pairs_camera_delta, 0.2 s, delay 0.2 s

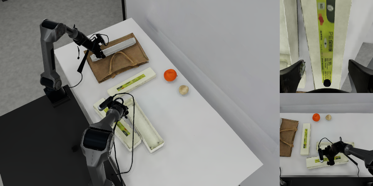R -133 137 1132, -17 31 94, -76 56 -33, 81. L -256 -266 1429, 43 25 87, -48 -75 45, 43. Camera 1157, 0 -51 -86

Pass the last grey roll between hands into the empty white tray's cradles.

R: position x=+14 y=-12 z=-6 rotation rx=+1.5 ry=+0.0 rz=-0.9 grip=-1 | L: position x=+6 y=-18 z=-42 rotation rx=+0.5 ry=+0.5 rz=+2.1 grip=-43
